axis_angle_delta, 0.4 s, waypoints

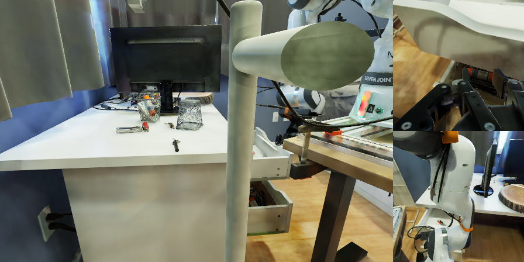R 259 80 -111, -15 79 -59, 98 6 -17, 36. Camera -286 789 250, 84 -45 -31, -48 -88 0

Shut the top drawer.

position: 2.5 6.1 0.5; rotation: -0.36 0.93 -0.04 1.6; gripper: 3.6
